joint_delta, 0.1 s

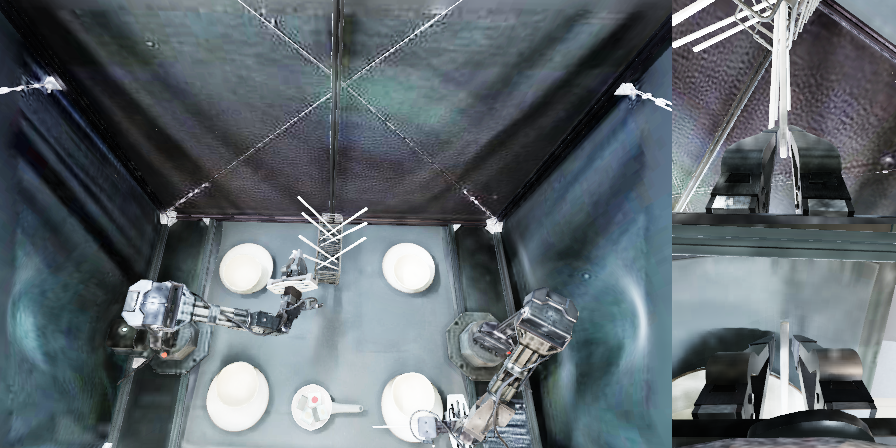R joints 60 -6 46 2 50 58, -222 -350 37, 0 -3 -100, -100 -3 1, 13. L joints 0 10 30 90 80 17, 214 99 215, 99 -13 -11, 6 84 -54, 3. Camera -206 5 1248, 45 -1 -89, 2 -100 2

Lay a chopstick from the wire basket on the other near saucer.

R493498498500501496499 L500503500500500496497
